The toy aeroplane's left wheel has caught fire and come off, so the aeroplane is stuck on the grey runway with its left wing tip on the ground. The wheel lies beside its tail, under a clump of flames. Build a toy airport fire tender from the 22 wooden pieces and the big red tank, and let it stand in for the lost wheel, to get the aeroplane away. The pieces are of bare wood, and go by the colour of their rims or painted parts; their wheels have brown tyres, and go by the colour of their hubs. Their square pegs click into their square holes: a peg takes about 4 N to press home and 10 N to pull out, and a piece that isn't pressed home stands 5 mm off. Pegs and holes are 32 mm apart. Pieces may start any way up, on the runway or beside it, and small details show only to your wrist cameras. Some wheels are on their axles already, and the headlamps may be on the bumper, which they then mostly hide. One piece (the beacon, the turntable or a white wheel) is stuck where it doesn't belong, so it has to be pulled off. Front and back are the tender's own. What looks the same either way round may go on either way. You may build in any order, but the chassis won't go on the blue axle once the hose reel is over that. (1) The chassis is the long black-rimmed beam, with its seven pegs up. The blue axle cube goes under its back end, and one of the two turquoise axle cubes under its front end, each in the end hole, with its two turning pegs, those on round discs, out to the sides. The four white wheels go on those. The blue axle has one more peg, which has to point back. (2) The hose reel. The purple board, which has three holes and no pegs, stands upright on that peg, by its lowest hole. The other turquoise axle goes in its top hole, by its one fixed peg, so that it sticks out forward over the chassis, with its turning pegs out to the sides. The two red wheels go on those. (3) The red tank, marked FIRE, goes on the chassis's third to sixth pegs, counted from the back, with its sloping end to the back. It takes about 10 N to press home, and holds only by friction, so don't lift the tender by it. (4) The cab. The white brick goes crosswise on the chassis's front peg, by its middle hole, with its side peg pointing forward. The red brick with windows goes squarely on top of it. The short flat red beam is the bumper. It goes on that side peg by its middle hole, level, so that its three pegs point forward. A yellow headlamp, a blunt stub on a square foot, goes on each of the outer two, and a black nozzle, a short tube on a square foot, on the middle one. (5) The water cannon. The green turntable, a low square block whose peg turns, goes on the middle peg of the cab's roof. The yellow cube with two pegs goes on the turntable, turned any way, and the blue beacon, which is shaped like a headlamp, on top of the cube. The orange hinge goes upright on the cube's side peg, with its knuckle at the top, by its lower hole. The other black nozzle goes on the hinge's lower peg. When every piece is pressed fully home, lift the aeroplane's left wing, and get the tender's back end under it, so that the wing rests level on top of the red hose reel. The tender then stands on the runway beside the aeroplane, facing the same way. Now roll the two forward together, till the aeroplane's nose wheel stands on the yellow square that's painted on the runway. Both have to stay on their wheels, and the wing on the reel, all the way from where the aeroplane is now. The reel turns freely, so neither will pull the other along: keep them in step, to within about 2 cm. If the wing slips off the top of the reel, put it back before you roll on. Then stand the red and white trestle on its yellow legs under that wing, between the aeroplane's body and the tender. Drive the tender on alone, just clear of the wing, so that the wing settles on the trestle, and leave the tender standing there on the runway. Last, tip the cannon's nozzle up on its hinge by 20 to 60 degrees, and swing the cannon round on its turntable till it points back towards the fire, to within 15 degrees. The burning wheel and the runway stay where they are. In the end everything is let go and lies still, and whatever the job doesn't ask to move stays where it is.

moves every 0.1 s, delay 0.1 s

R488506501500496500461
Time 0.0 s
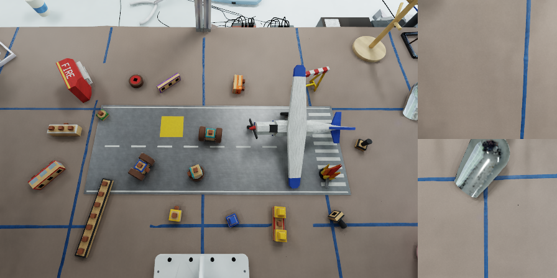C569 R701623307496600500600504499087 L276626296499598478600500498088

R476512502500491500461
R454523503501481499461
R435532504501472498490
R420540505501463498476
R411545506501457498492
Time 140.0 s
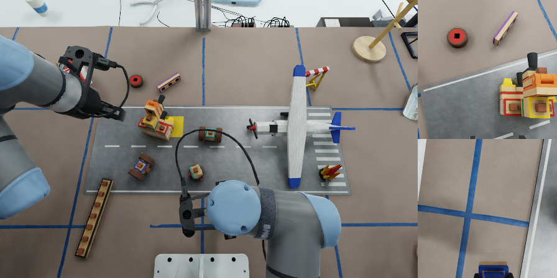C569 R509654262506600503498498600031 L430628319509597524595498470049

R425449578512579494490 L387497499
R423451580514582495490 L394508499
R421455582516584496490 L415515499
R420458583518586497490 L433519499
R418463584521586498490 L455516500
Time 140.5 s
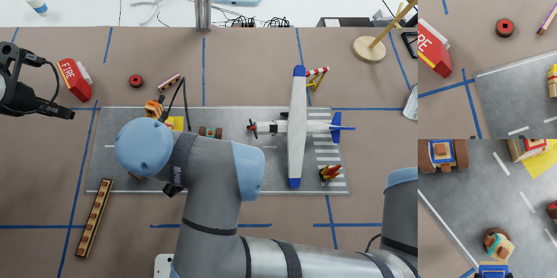C569 R486640285516599507572484567031 L400629319510597524595498470049

R418467585522585498490 L472511500
R422475582522578499490 L484506500
R426481578522571500490 L491503500
R439488564518555500490 L495502500
R452493552514542500490 L497501500
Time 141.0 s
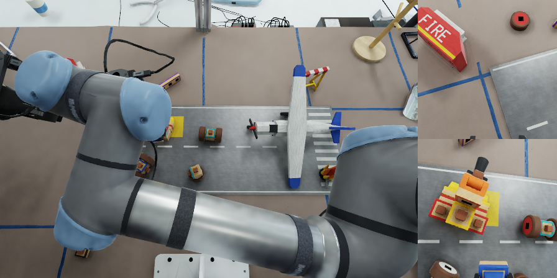C569 R462633309525596511596476489031 L394631319510597524595498470049

R468496535509527500490 L498501500
R481497522506516500490 L498500500
R490497513503508500490
R495497508502504500490
R497497505
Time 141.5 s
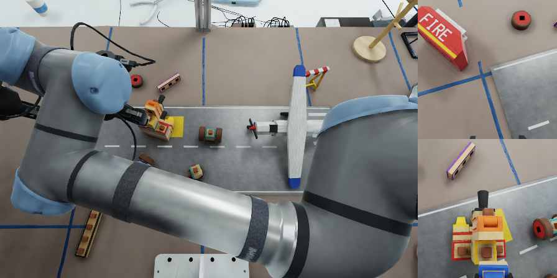C569 R455633317528595512591477466031 L393632319509597524595498470049

R498497504
R499497503
R499497503
R499497503
R500498502
R500498502
R500498502
R500498502
R500498502
R500498502
R499499501
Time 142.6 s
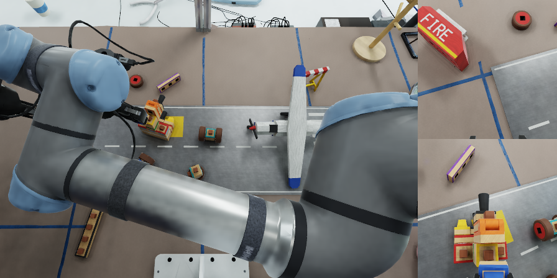C569 R455633318529595513591477465031 L393631319509597524595498470049

hold
hold
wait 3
R502503506
R504506512
R505510513
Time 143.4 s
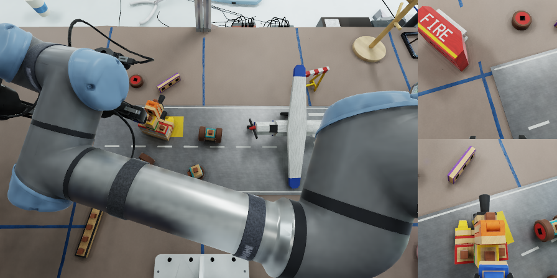C569 R455633318529595513591478465031 L393631319509597524595498470049

R505513512
R503513508
R502512504
R501511502
R501510501
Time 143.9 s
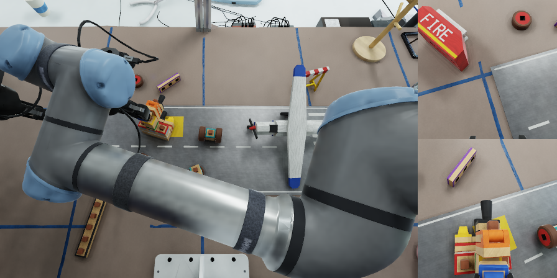C569 R456636321528595513591478465031 L393631319509597524595498470049

R503507501
R505505502
R506503502
R507503502
R507503503497499506490
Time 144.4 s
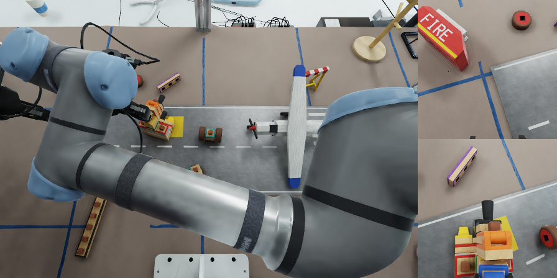C569 R456637322528595513591478465031 L393631319509597524595498470049

R507503502494499511490
R506503502491500517490
R505503502490500520490
R505503501490500520490
R505503501490500519490
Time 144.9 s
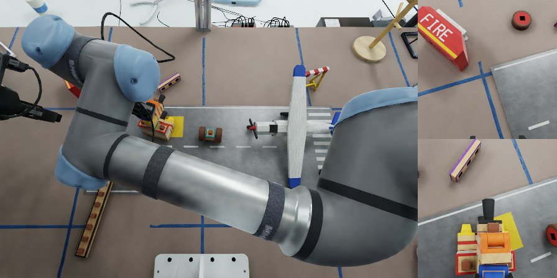C569 R457638322514599506594489466031 L393631319509597524595498470049

R503503500492500515490
R502504500494500511490
R502503500496500507490
R502503500498500504490
R502502500
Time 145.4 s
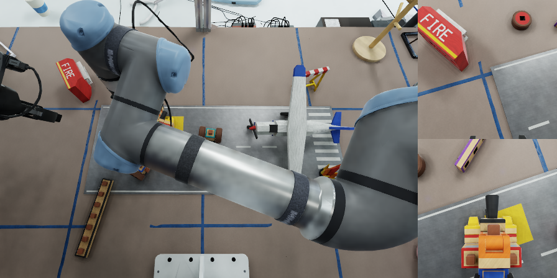C569 R457638322501600499594499467031 L393631319509597524595498470049

R502502500
R503502500
R503502500
R503502500
R502502500
R502501500
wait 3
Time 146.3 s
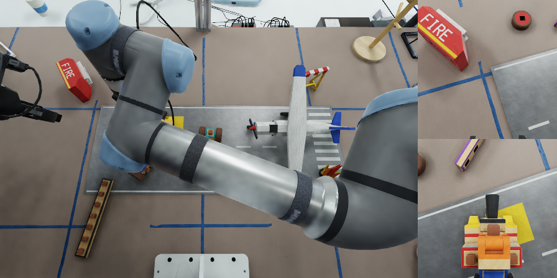C569 R458639322500600499594500467031 L393631319509597524595498470049

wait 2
R501503500
R501504500
R500506500
R500507500
R500507500
R500507500
R500506499
R500505499
R499503498
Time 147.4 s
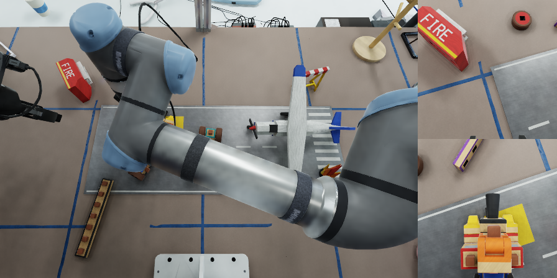C569 R458640323500600499594500467031 L393631319509597524595498470049

R499502498
R499502498
R499502498
R499502498
R499502498
R499502498
R499502498
R499502498
R499502498
R499502498
R499502498
R499502498
R499501499500500500517
R500500500500500500517
R500487500500500500517
